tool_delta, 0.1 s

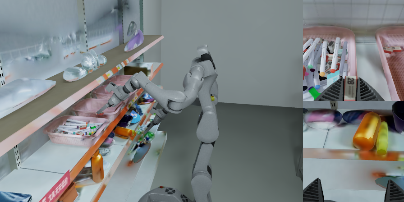R -43 1033 2107, -64 76 12, 19 0 98, 119. L -334 660 1611, -73 66 17, 22 0 97, 23. Base. Camera 803, 0 34 94, 100 0 0

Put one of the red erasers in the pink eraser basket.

R500500500500500500500 L498507498498500501485
